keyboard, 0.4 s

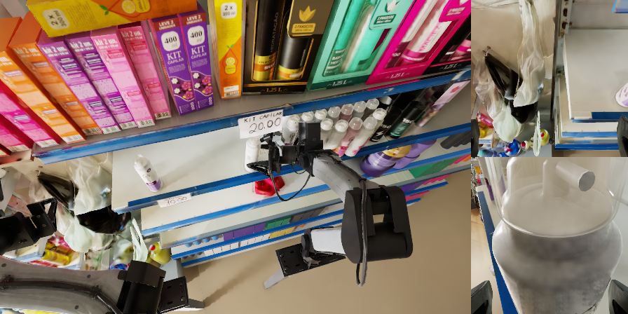R 57 622 413, -95 26 18, 19 1 98, 81. L -426 453 169, -21 56 80, 96 -1 26, 98. Camera 707, 0 84 54, 100 0 0

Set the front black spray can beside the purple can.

R> s1 x40
